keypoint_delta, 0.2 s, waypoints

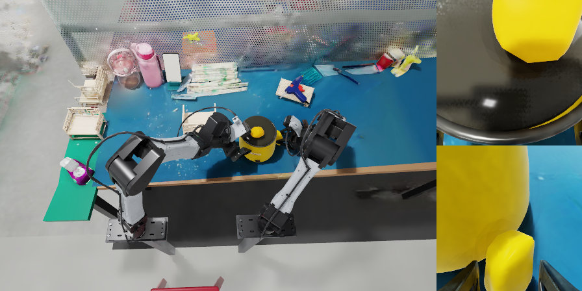R 278 906 521, -77 59 27, 34 2 94, 46. L 110 844 469, 76 56 31, 38 -1 -92, 98. Camera 940, 2 88 47, 100 -2 0

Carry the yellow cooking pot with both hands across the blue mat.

R493504502503501506501500497 L503500499500501505496499503
